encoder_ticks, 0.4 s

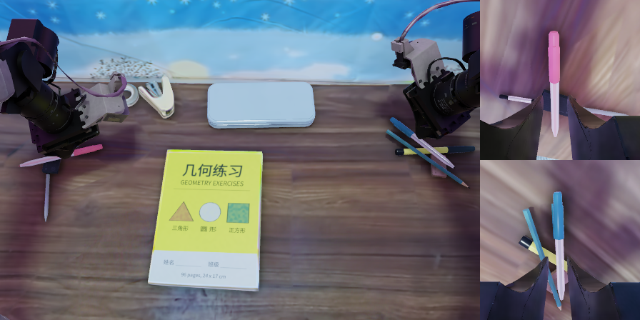R joints -3 118 90 -46 -14 -41, 431 -311 52, 28 22 -93, 65 -76 2, 19. L joints 2 111 79 -53 9 69, 362 330 44, 9 -15 -99, -92 -39 -2, 25. Camera 38 -1 725, 42 2 -91, 6 -100 0
2019,3388,3068,1528,1893,1577,19,2070,3310,2951,1440,2146,2831,25

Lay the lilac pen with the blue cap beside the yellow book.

2019,3393,3066,1536,1893,1569,19,2070,3311,2951,1441,2146,2832,25
